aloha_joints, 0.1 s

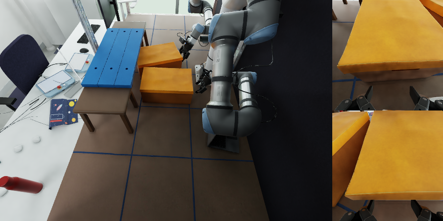R joints 3 -76 116 -68 63 67, 280 -103 94, 49 27 -83, 31 -94 -12, 87. L joints 18 -82 -131 -98 -43 -101, 158 268 100, 55 -9 -83, -9 -99 5, 88. Camera 378 1113 1013, 1 -56 -83, -100 -3 1
[0.308, -1.438, -2.283, -1.716, -0.744, -1.756, 1.00, 0.055, -1.318, 2.023, -1.182, 1.102, 1.172, 1.00]

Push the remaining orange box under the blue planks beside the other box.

[0.308, -1.437, -2.283, -1.717, -0.744, -1.756, 1.00, 0.063, -1.307, 2.016, -1.182, 1.108, 1.170, 0.99]
